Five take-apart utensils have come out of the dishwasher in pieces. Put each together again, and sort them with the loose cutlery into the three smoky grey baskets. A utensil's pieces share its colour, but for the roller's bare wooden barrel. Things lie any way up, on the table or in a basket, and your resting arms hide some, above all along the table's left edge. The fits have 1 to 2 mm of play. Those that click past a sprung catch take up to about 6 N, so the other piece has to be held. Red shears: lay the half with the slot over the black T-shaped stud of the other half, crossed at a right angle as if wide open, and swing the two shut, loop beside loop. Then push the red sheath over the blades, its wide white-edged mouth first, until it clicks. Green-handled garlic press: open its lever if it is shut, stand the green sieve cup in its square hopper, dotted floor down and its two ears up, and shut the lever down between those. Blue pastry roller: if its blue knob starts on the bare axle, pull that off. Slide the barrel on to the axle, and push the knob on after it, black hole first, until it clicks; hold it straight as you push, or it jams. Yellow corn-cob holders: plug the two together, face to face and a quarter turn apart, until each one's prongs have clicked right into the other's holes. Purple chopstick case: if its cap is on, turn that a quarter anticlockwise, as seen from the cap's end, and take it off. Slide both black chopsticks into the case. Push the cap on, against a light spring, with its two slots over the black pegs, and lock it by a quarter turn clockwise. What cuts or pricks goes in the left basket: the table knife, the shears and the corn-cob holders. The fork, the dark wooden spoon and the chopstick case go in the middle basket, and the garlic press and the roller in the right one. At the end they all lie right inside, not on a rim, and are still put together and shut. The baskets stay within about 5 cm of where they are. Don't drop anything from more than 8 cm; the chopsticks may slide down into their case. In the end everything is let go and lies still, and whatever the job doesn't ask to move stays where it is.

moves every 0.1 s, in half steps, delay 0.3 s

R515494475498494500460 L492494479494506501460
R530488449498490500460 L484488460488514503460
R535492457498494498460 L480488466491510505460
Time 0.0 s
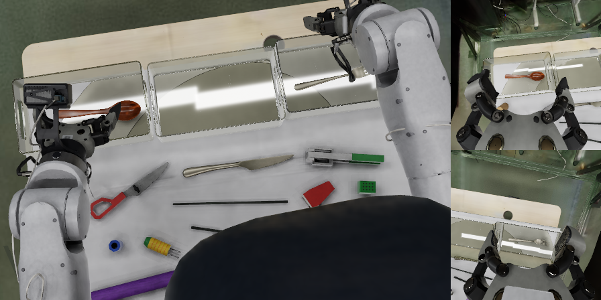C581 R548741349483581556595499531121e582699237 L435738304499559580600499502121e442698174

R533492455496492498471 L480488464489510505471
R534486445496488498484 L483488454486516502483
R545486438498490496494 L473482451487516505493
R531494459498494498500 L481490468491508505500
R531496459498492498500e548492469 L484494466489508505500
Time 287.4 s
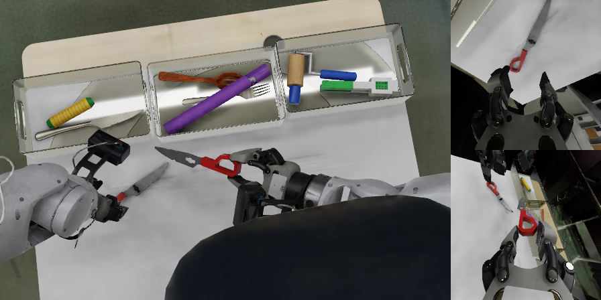C581 R498735275417542537516454587037e616663256 L440762259509600503584494446057e391640228

L480510498499516506500
L482510498499516506500
L484510498500514504500
L484508498500514504500
L490506501500508504500
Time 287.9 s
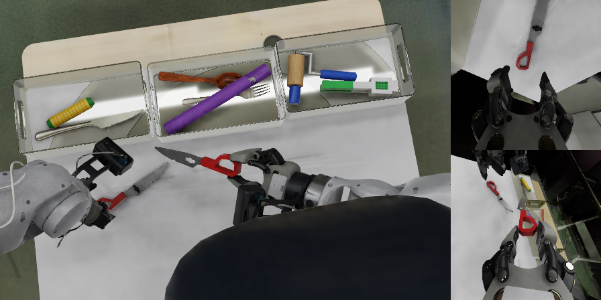C581 R498735275417542537516454587037e616663256 L435766257504600500573497432057e393639231

L490506501500508504500
L488506501502512504500
L488506499500510504500
L494504499
L496502502
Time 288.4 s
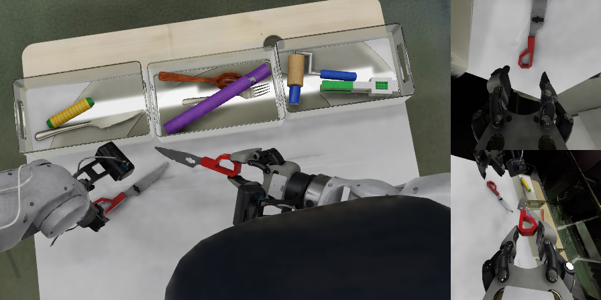C581 R498735275417542537516454587037e616663256 L432767257501600499566499425057e394640232

hold
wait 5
L500520502
L502536502
L502534496
L502526496
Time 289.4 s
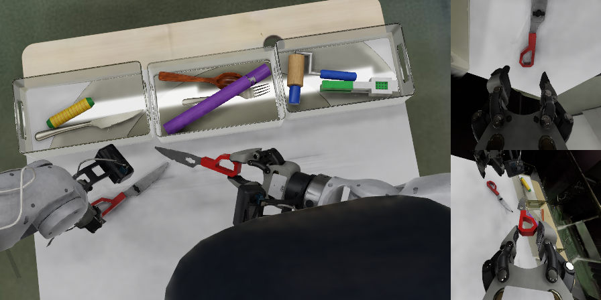C581 R498735275417542537516454587037e616663256 L432769257500600499565499424057e395640233

L500524498
L502522498
L502518498
L502512498
L502512498
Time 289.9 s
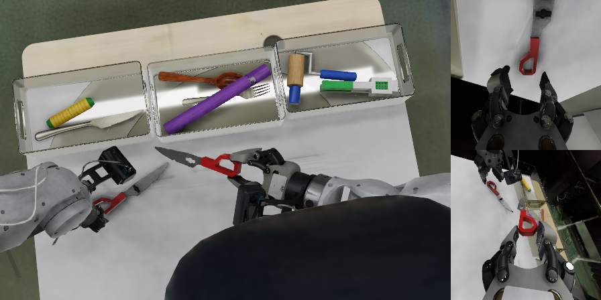C581 R498735275417542537516454587037e616663256 L431776257500600499565499424057e397645235

L502514498
L502516498
L502510498
L502504498500500500460
L502500500500500500460
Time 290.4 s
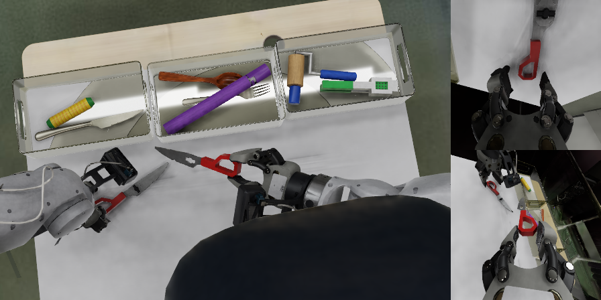C581 R498735275417542537516454587037e616663256 L431780257500600499565499424057e399647236

L502500500500500500460
L502500500500500500464
L502500500500500500464
L502500500500500500464
hold
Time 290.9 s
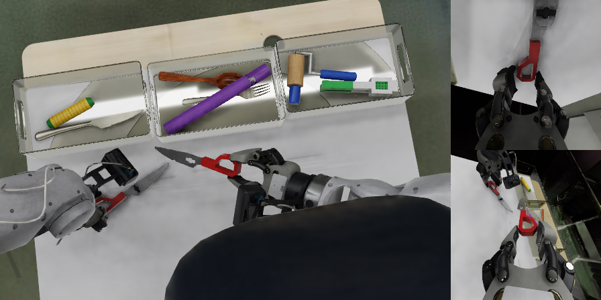C581 R498735275417542537516454587037e616663256 L432780257500600499565499424037e399647236

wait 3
L500470498
L502440498
L502448504
L524460503503488494490
L547460497503478488490
L549464497503482488490
L555478498503480488490
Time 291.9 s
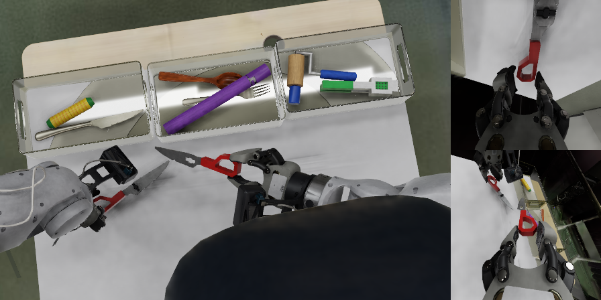C581 R498735275417542537516454587037e616663256 L435769256502600500569498428037e396642233

L565486497502472486490
L553490494501480488490
L553490494501480488490
L565488493500474486490
L555490494499482488490
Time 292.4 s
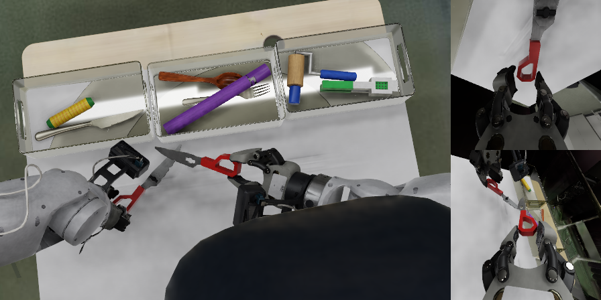C581 R498735275417542537516454587037e616663256 L448765256511599503580493441037e394643231

L555490494501480488490
L565490493500474484490
L555490490500482486490
R510502503492494499490 L553490494499480488490
R519502506486488500490 L565488493498474484490
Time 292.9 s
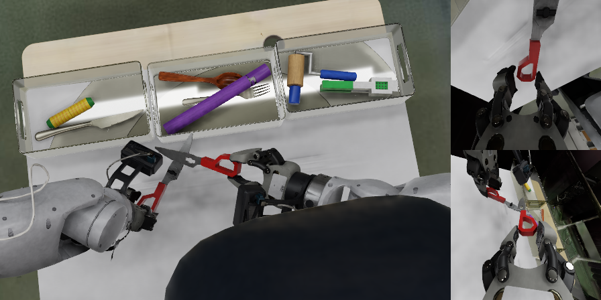C581 R498735275417542537516454587037e617663256 L463762255522597507590483460037e394647230

R520496518492492501490 L555490494498482486490
R526496521490490499490 L553492492497482488490
R533498516482484500490 L565488495498476486490
R530496523488490499490 L557490492496482485490
R530498523488488499490 L555490494496482485490
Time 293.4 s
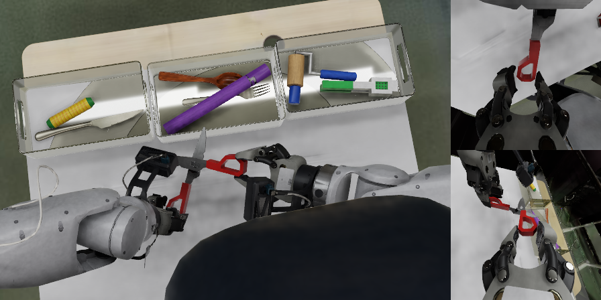C581 R502735274413545521505466594037e620659255 L478760254531594512594471480037e396654228

R529496515482482500490 L559490494496476483490
R529498525488490497490 L555490492496482485490
R524498521492492497490 L545492493495486489490
R519498510490490499490 L540492498497486490490
R519500514492492499490 L537492496499488490490
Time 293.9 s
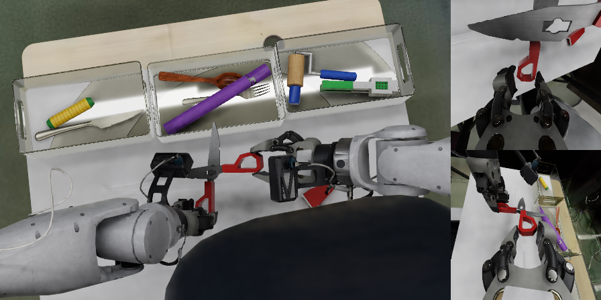C581 R509735277413548505494478597037e622654255 L491757252540591514592460497037e398660226

R513500511492494499490 L529494495499490492490
R509500507494496499490 L523496496497494494490
R506498505496496500490 L516496498498494496490
R508500503 L514496500500494498490
R506500505496496500490 L517496496498494496490
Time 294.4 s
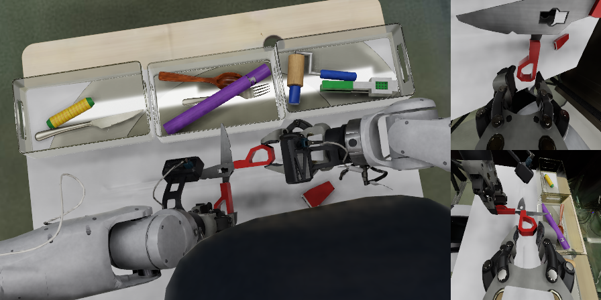C581 R513735279413549494486487598037e622652256 L499756252545588516588453507037e400666225

R508500503494496499490 L518496498499496494490
R507500507496496500490 L516496500498496496490
R506500503 L512498501498496498490
L506498501
hold
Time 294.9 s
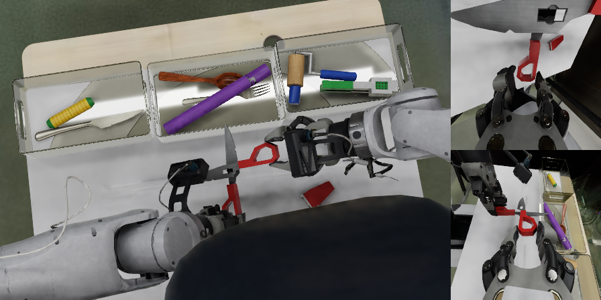C581 R515735279413549490483490598037e622651257 L503755251547587517586451512037e401668224

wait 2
R502504502
R504510504498500500490
R506514505
R506514501496500500490
R504508498
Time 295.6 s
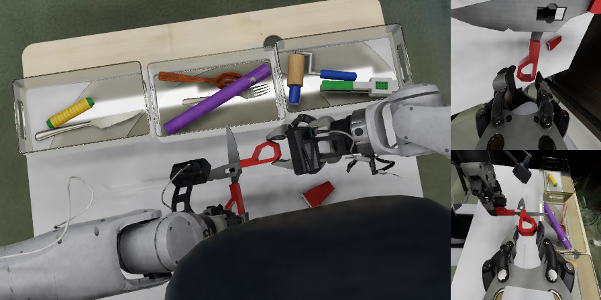C581 R515735280413549490483490598037e621651257 L503755251547586517586451512037e402668224

R500504498
hold
hold
R500504498498504502490
R500506498
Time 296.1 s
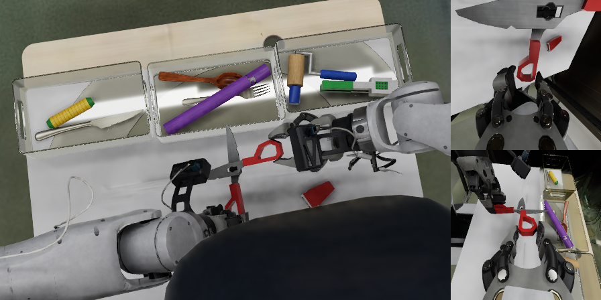C581 R516737281413549489483492598037e621652257 L503755252547586517586451512037e402668224

R504510498
R506510501
R506512501
R506514501
R506512501
R502506500
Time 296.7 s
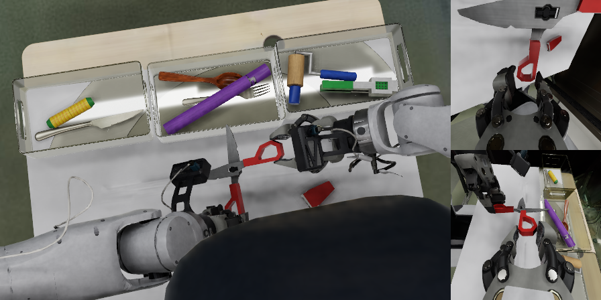C581 R517738281413548490484493599037e621653257 L503755252547586517586451512037e402668224

R502504500
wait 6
R503502494504508500490 L504498500498494498490
R505502488508516503490 L508496501496488498490
R509502477512524503490 L515494496490484497490
R511502473514530503490 L521490496488482495490
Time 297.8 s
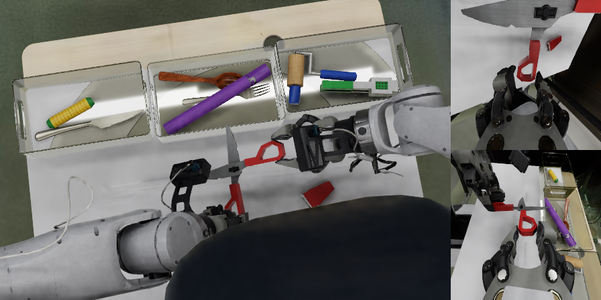C581 R517740281412548492487491599037e622654256 L503755252547586518586450514037e402669223

R511502469513530505490 L523490496488482495490
R509504469513530507490 L521490496488482495490
R505506468513530507490 L520490498488480495490e512512501
R503506470512528505490 L518492498488482497490e512508505
R502504478506518503490 L512496497492490499490
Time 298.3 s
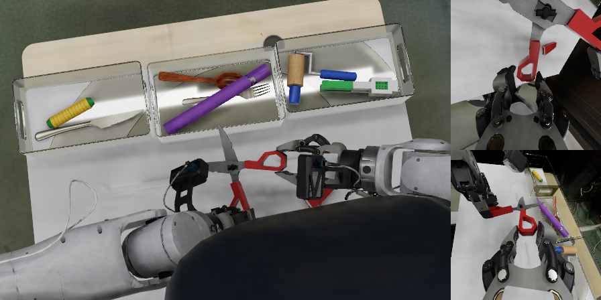C581 R519740276412542521512477596037e627656248 L507752253547586519580449532037e404673221

R500504484504514502490 L508496499494492497490
R498504486508514503490 L508496501494490497490
R498504484508514503490 L508496499494490497490
R500504484506514503490 L508496499494492499490e506496515
R498504486506514503490 L508496501494492499490e506494519
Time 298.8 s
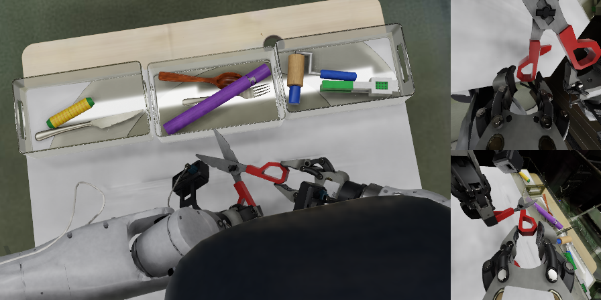C581 R519741271416536541530469590037e628661245 L510751253547586518574450545037e406675221

R497504488506514503490 L508496503496492500490
R497504492502508502490 L506500501498494498490
R498502496e501510488
Re503506488 Le501492510
Le501492512
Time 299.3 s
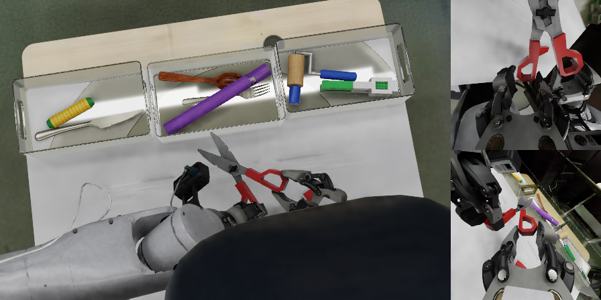C581 R519742268421532552541465584037e626666243 L512750253547586518569451553037e407675222

hold
hold
hold
R500500502500500500514
R500500502500500500513
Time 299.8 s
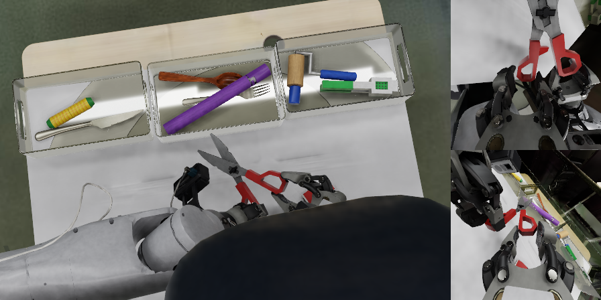C581 R519742268421532552541465584036e626667242 L512750253547586518569451553037e407675223

R500500502500500500511
hold
hold
hold
hold
hold
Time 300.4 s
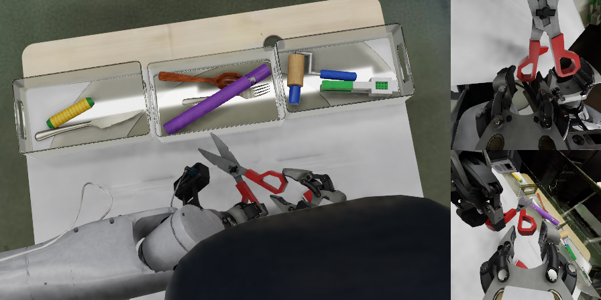C581 R519742268421532552541465584048e627665241 L512750253547586518569451553037e407675223

hold
R520490486
R539482472
R548484469
R543486472 Le500488516
R524492482 L480496518495498512490e503480530
R509498491 L459492540489498523490
R500500496 L453492541491494529490
R500500496 L451496527490494533490
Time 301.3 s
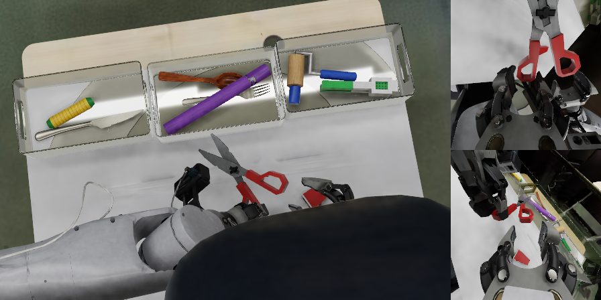C581 R527738263421532552541465584048e632661237 L509750254542590515572457555037e408673227

R498500496e503504488 L461514486487494529490e518486534
R500500496e503504488 L470528463489494525490e519486532
L472530457492500521490
L483534454494500515490
L485542448495498513490e520502516
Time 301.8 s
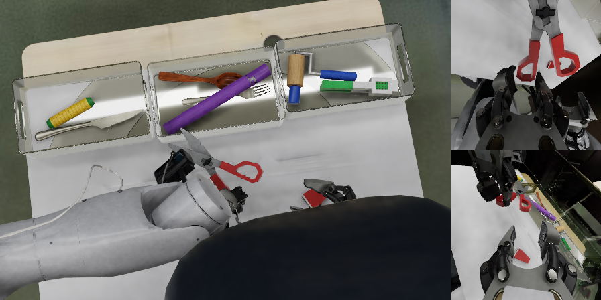C581 R527738263421532552541465584048e633661236 L499753255518598508576481562037e411671233

L489548434493498513490e526498523
L488530466497500512490
L492530465497500510490
L491540457497498510490e525506513
L492546443493500509490e529506515
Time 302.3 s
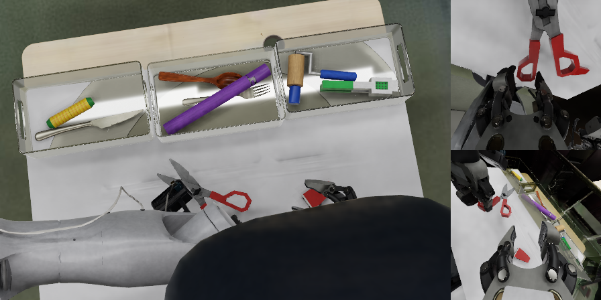C581 R528738262421532552541465584048e633661235 L495762243505600503576494564037e417672237

L492530467497502508490
L496528485
L497534490
L497534492500500502490e519502510
L499526492e521498514
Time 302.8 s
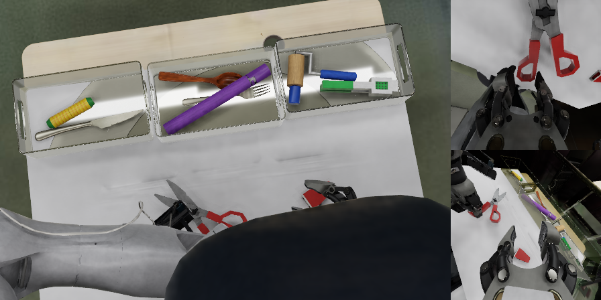C581 R528738262421532552541465584048e633661235 L494770235500600501576499565037e421674238

L498518496
Re503504490 L496514500
Re503504488 L498512498
L500514496
L500516496
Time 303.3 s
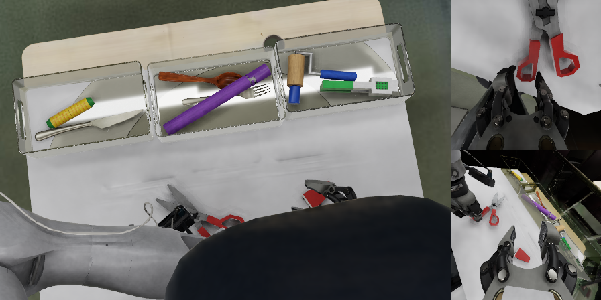C581 R527738262420532552541465584048e633661235 L494777234499600501576500565037e424675239

L500516498e513500507
L500510498e511496509
L498504500500500502516
L498502500500500502516
L498502500500500500513
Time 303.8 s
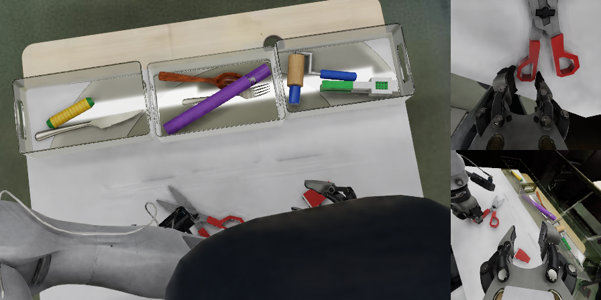C581 R527738262421532552541465584048e633661234 L494780234499600501576500565037e426675240

hold
hold
hold
hold
hold
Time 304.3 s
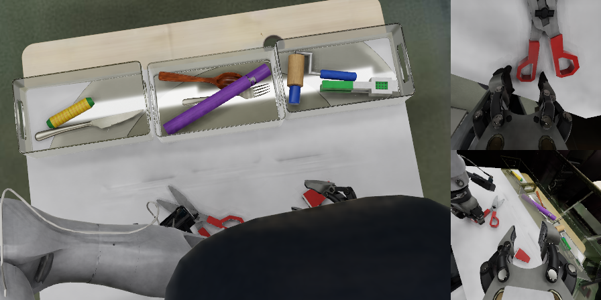C581 R528738262421532552541465584048e633661234 L493779233499600500576501565051e425673241

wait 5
L500464498498502500500
L500430500498504500500
L503436512500520498518
L500458514500534496518
L497478514500538496511
L495488513500538496500e519444546
L495494513500538496500e531438552
L494496519502540498500
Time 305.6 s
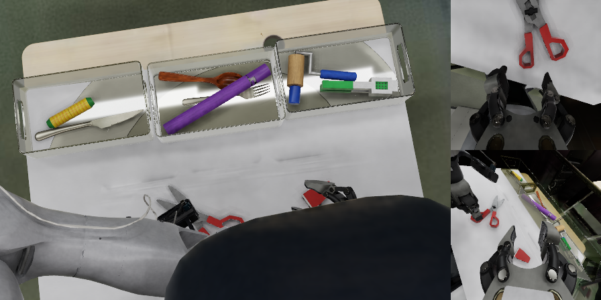C581 R528738262421532552541465584048e633661234 L494768234502600498589499545068e424665246

L492498515502538498500
L494500515500538498500e538446536
L492500515500538498500e546442537
L492498521504540496500
L492500517502538496500
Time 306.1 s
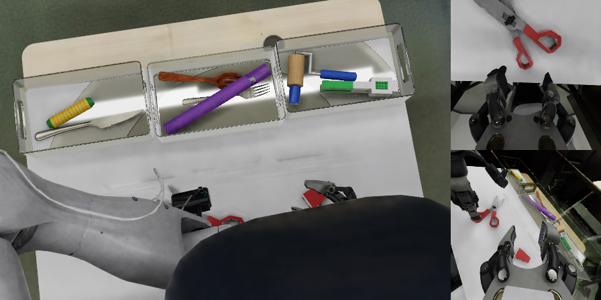C581 R528738262421532552541465584048e633661234 L493767234505600496599496515069e429655254

L494500515502538496500
L494500517502538496500
L494500515502538496500e539462514
L494500517502538496500
L492498517502538496500
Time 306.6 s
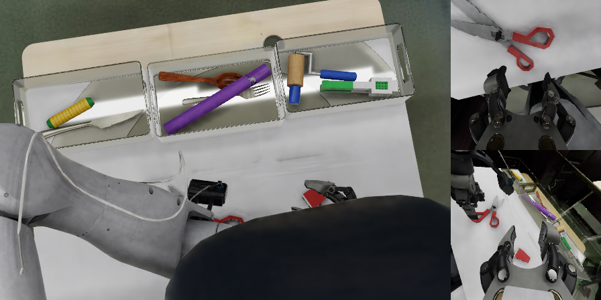C581 R528738262421532552541465584048e633661234 L492767237508599494597491480069e438644260

L494500517504538496500
L494500515504538496500
L495500513503538494500
L494500515505538494500
L494500517505538494500
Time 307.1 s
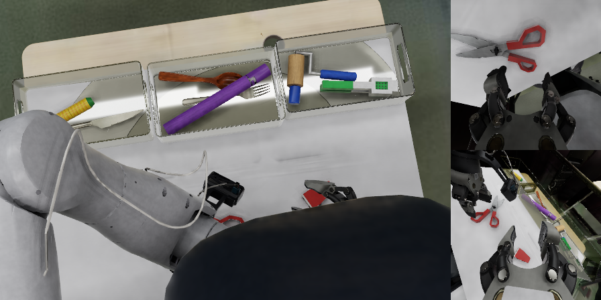C581 R528738262421532552541465584048e633661234 L491767239511599492582486444069e447636262

L497498514503538494500
L494500517505536494500e508488501
L494500515505536494500e504492500
L497500514505536492500
L497498514505538492500
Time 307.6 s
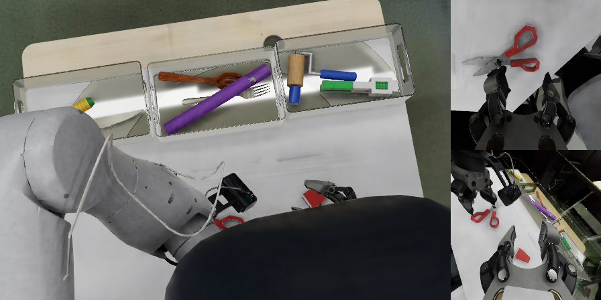C581 R528738262421532552541465584048e633661234 L489767241514598490556483419069e452632263

L496498516505538492500
L496500518507536493500e500496500
L496500516507536493500e494498499
L499500512505536492500
L499500512505536492500
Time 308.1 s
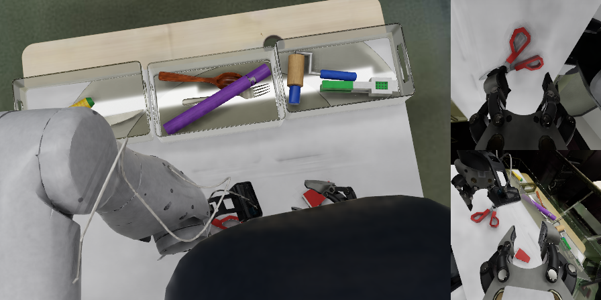C581 R528738262421532552541465584048e633661234 L488767244517598488526484405069e455630263

L498500514505536490500
L497500514507536491500e490500501
L494500515507536493500e484500500
L501498512505534490500
L503498512505536488500
